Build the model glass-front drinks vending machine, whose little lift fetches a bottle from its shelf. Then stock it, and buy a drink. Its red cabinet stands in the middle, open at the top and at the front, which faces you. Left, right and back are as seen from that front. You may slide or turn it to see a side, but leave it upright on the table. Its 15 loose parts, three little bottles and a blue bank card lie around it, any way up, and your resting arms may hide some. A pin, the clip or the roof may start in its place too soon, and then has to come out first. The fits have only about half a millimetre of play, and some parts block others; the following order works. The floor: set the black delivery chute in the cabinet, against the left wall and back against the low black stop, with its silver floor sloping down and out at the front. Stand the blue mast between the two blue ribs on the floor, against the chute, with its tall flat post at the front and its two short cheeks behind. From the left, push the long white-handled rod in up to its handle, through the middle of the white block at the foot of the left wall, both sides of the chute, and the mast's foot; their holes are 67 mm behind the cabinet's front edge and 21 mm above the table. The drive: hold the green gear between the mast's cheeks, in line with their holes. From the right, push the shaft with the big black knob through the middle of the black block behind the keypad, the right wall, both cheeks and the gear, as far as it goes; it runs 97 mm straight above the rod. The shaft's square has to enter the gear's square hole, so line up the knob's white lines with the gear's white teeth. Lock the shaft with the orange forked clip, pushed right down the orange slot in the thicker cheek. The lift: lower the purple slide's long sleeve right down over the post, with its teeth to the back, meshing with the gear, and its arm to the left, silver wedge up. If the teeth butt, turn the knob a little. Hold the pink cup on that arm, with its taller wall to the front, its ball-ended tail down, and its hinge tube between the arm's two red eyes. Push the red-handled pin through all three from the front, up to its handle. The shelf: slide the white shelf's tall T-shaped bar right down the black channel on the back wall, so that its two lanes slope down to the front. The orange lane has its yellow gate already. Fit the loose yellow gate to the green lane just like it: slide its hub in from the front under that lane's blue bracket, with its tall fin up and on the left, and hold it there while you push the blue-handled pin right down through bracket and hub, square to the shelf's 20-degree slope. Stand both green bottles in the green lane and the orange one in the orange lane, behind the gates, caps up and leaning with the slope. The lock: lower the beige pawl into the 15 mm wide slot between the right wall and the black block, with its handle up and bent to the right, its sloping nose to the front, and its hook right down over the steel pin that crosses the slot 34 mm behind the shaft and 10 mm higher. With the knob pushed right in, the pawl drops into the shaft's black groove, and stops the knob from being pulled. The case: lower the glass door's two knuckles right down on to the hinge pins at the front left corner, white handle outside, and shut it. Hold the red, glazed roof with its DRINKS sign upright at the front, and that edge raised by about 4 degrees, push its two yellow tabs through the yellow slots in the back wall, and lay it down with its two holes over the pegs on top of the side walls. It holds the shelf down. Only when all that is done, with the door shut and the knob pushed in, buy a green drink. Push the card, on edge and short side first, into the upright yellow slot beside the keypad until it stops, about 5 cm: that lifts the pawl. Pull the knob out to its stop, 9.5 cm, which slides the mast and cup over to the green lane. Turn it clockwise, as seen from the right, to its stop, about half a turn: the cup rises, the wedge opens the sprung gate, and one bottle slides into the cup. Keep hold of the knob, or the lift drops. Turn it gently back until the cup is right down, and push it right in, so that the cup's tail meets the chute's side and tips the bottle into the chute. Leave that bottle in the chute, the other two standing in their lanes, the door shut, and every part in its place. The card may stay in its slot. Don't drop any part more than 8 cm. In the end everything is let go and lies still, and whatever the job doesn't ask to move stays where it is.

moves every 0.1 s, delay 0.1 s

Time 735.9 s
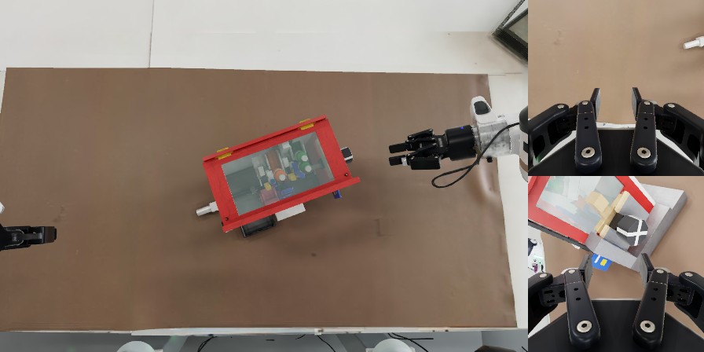C582 R578670281422563497547561563052e598595175 L395639239499600499600501506040e385585121

R513456437491526468493
R514457439492525468500
R515458442492524468492
R516460446492523466495
